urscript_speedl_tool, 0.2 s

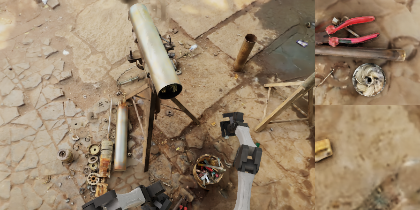R 485 1353 470, -5 94 33, 99 0 13, 62. L -6 1247 49, 41 87 -29, -58 0 -81, 74. Camera 1387, 1 89 46, 100 -1 0

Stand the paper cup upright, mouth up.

speedl(in_tool([0.000, -0.001, 0.027, 0.00, 0.00, 0.00]), a=5) # right
rq_move(43) # right
speedl(in_tool([0.000, 0.000, 0.000, 0.00, 0.00, 0.00]), a=5) # left
rq_move(1) # left
